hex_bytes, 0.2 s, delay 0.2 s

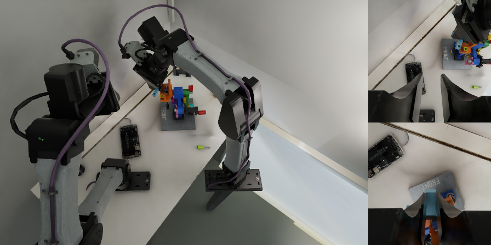R -110 632 488, -53 83 18, 34 1 94, 14. L -198 512 352, 7 51 86, 99 -17 2, 26. Camera 837, 1 88 47, 100 -1 0

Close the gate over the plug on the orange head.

7EF7F18228027F8800FFF800800800800800800B1F
